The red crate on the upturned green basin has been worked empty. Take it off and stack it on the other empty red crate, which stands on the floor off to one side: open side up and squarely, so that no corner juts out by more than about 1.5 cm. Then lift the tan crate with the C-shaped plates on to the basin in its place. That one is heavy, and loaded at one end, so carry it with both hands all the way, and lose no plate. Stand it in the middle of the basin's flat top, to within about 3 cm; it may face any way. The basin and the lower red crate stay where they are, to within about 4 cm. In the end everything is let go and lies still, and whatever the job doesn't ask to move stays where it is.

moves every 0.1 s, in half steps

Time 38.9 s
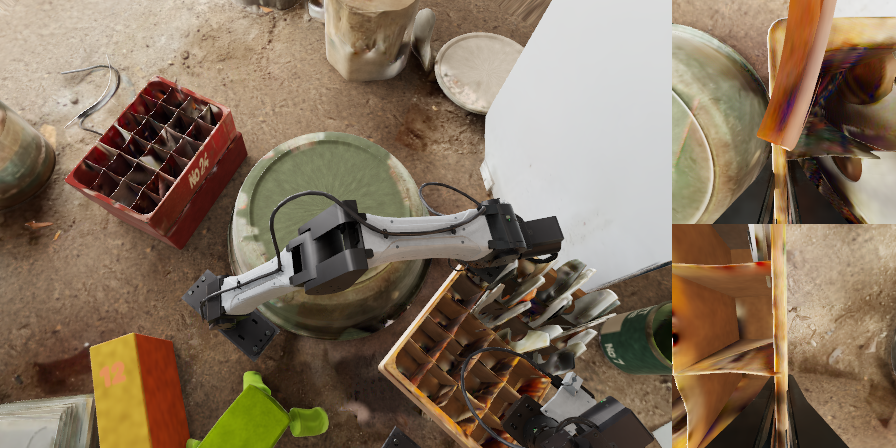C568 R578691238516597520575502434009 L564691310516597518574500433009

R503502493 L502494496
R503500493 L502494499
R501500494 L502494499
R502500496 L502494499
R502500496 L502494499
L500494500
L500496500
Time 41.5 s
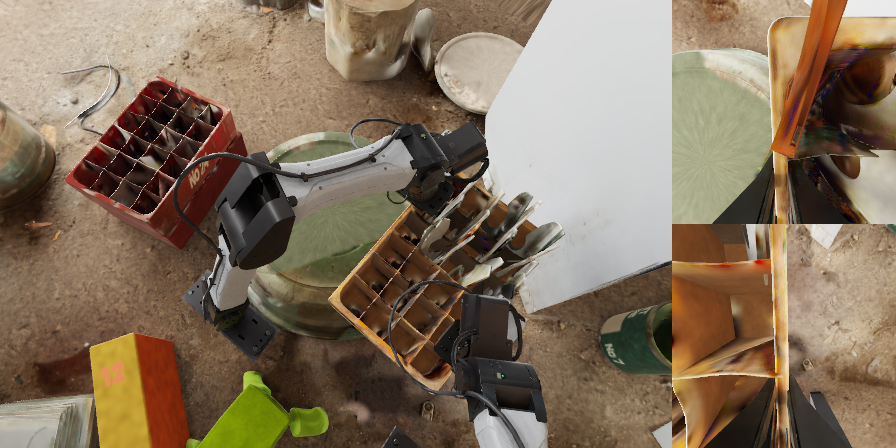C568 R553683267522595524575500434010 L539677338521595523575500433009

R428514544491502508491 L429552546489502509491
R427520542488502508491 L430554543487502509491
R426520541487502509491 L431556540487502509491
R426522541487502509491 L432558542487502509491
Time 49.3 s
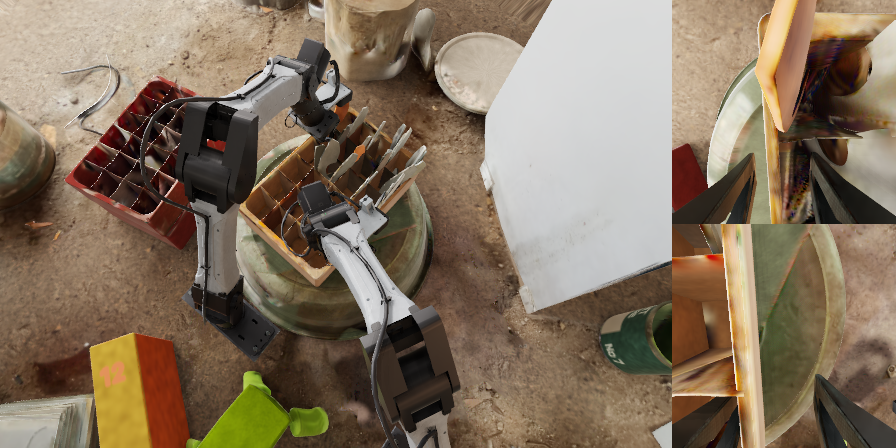C568 R506702317527595517573491432051 L488695389522596518573496432043

R466488506503496515500 L490516499498496508500
R462464501503496515500 L493488497499496506500
R460438497503496515500 L496460498
R456404490504496517509 L498424497502500499516
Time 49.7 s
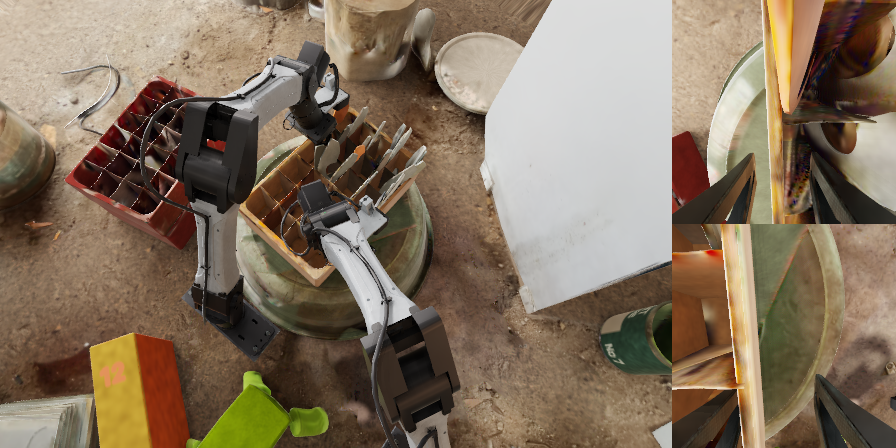C568 R505701315527595514573490432054 L485695386517598514574496433047

R455376486505496516508 L503388505508500495516
R465360480513496516500 L498370494513500494508
R474348474518498517500 L495358489519502493500
R486346471521500517500 L493364485521502491500
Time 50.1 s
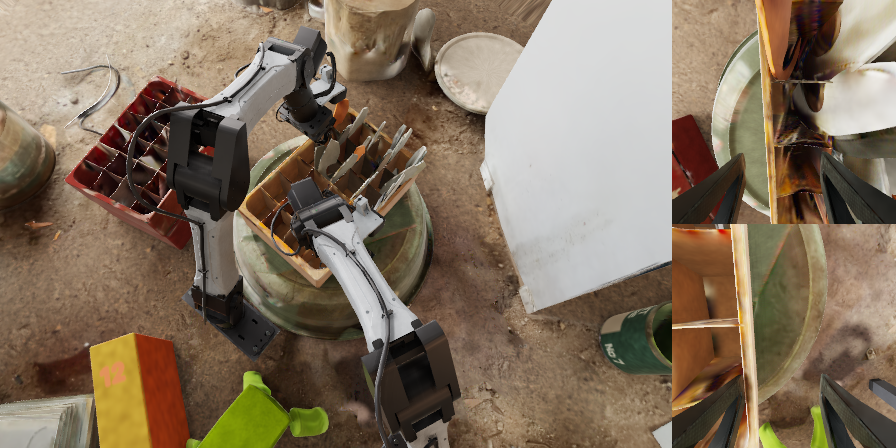C568 R503691309526596509574486435060 L483683381516598510575495434059

R495348470521502515500 L493378485518502491500
R492378491524502515500 L498412497516502492500
R484414505523502516500 L502440511515502493500
R482438512520502513500 L505456516513502494500
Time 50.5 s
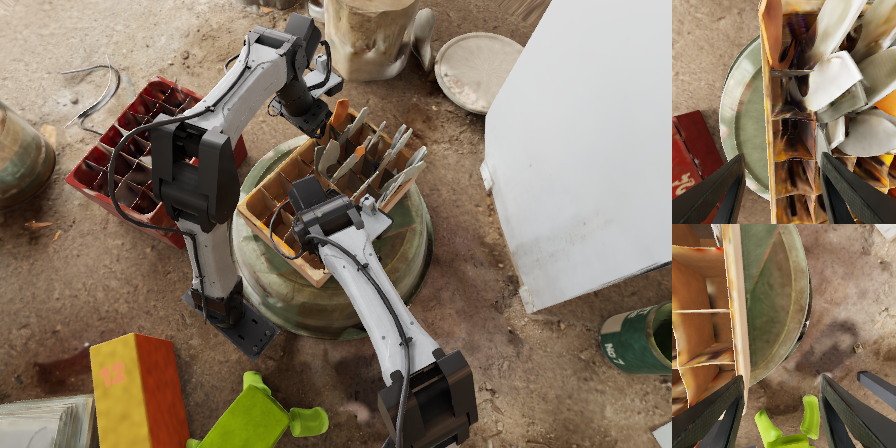C568 R504681305525596510574488434060 L481674378517598513575496434059

R482442512519502514500 L505460516511502495500
R482442512519502514500 L505460516513502494500
R482442512519502514500 L505462516513502494500
R483444511518502512500 L505468511511502495500
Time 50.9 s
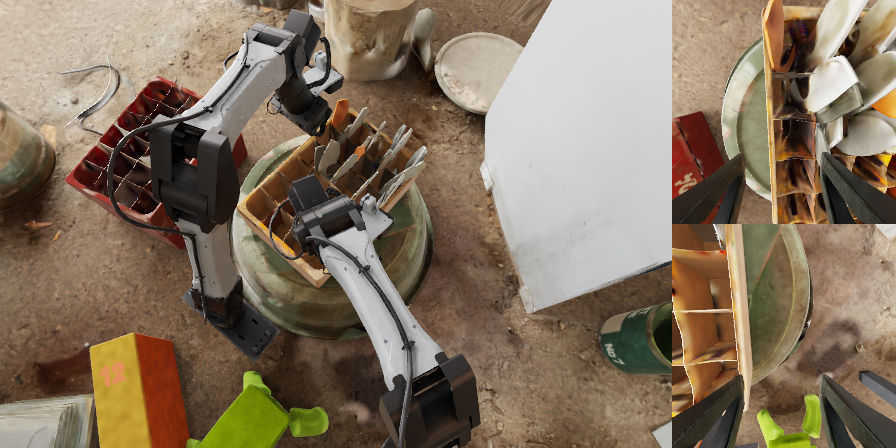C568 R504678305524596513574491434060 L481672379518597514575496434059

R485454510514500510500 L504474509509502496500
R490474507509500506500 L504482507506502498500
R495494503 L503492505
R498504501
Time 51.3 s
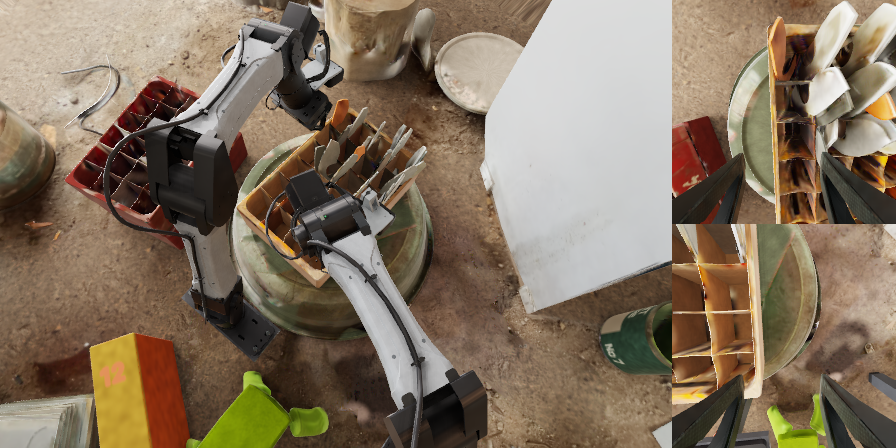C568 R502673306520596518574497433060 L482669380519597518574498433059

R500504500
R500504500
R501504502
R500504500
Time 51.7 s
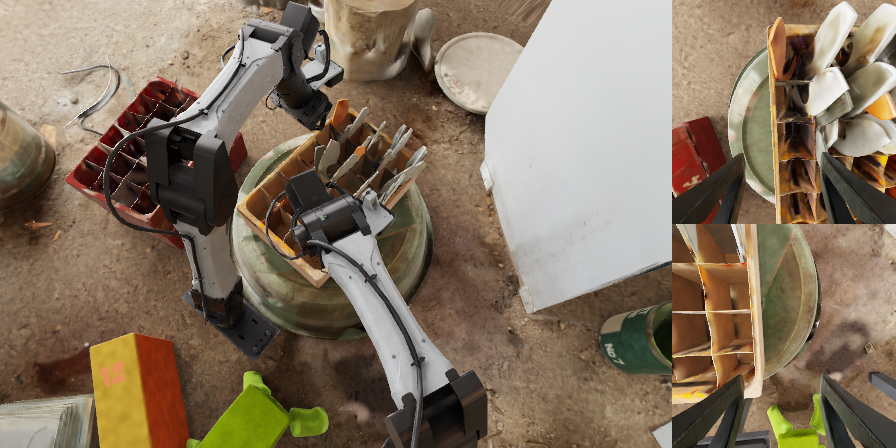C568 R502673306520596518574497433060 L482669380519597518574498433059

R500504500
R500504500
R501504502
R500504500
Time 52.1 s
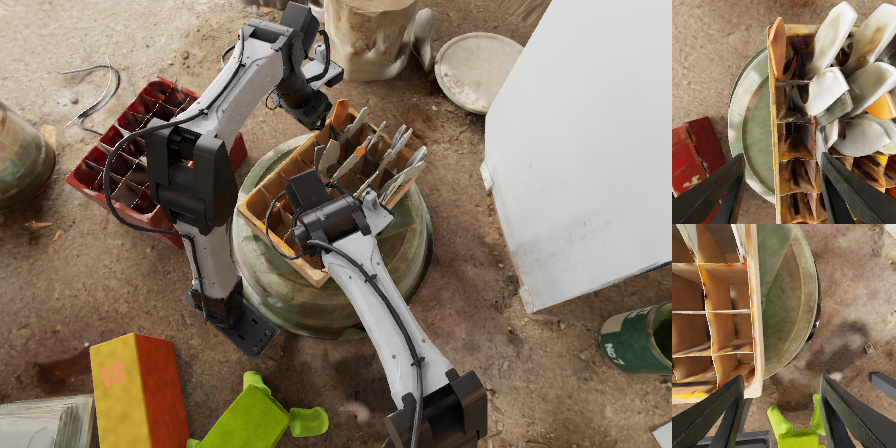C568 R502673306520596518574497433060 L482669380519597518574498433059

R500504500
R500504500
R501504502
hold
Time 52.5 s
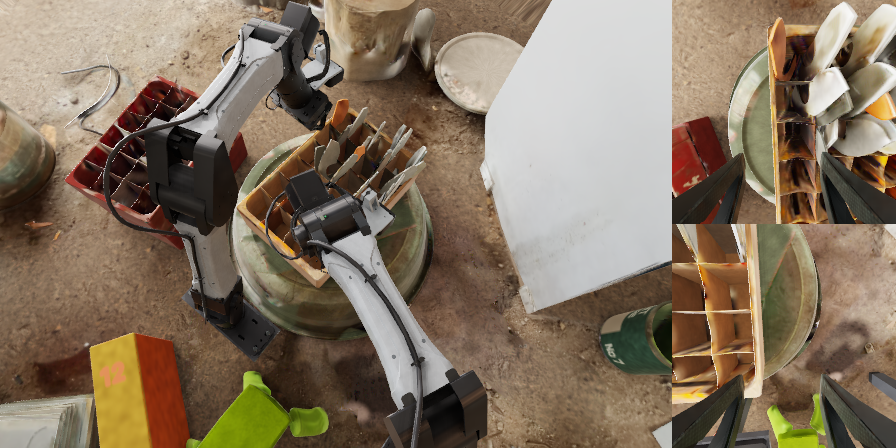C568 R502673306520596518574497433060 L482669380519597518574498433059

R500504500
done
